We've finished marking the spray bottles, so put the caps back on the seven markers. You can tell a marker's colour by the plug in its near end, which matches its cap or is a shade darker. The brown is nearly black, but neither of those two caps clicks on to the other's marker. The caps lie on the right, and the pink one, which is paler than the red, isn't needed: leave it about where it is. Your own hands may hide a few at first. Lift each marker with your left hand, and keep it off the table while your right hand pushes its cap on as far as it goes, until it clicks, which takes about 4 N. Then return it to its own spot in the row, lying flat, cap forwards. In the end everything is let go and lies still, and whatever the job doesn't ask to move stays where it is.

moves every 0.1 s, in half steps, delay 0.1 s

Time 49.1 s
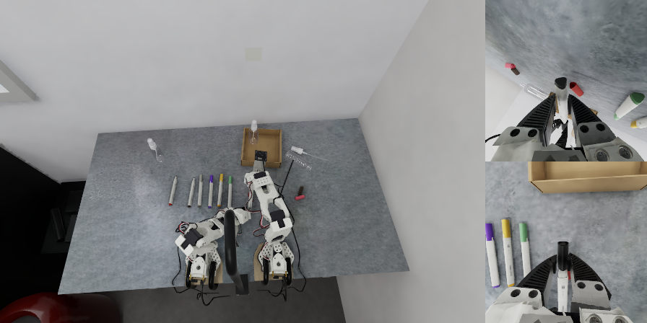C562 R502709339490594534599514491010 L496716317551567554414544526011

R496516474 L502494506
R496518474496498500490 L502494506
R498520471494498500490 L503492507
R497522469493496498490 L503492507
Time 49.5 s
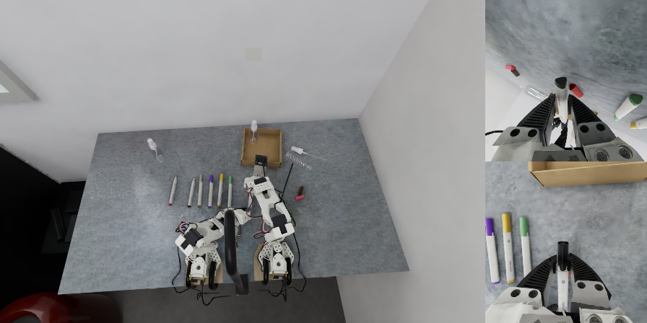C562 R502710336488592537598516491010 L496716317551568553414544526011

R496518474490496497490 L504492509
R498518477488496496490 L504490509
R499516479488496496490 L503492507
R499516479488496496490 L503492507
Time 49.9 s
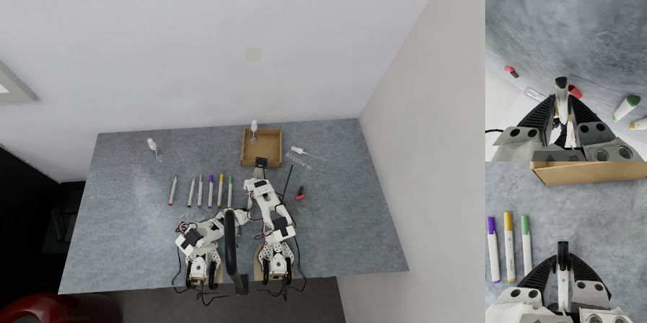C562 R501711335487591538598517491010 L495716316550568553414543526011

R499516479488496496490 L503492507
R499516479488496496490 L502494506
R500514483490496495490 L502494506
R500514483490496495490 L502494506
R502502493490496495514 L502494506
R506492504489496493514 L502494506
R504478511492498495512 L501496504
R501452532510502503500 L491522482490502508490
R502444529510504503500 L477520496491500516490
